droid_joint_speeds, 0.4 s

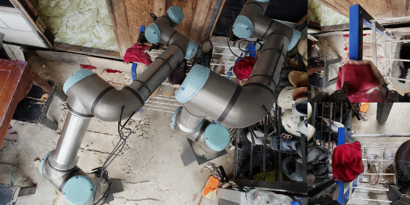R joints 37 -94 107 -107 -99 -23, 356 -621 244, -9 -15 -98, 48 86 -17, 88. L joints 32 -44 54 -85 -66 -212, 591 -186 136, 23 41 -88, -43 -77 -47, 60. Camera -83 22 1146, 33 -13 -94, -36 -93 0

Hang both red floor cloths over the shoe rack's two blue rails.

[0.00, 0.00, 0.00, 0.00, 0.00, 0.00, 0.00, 0.00, 0.00, -0.01, 0.00, 0.00, 0.00, 0.77]
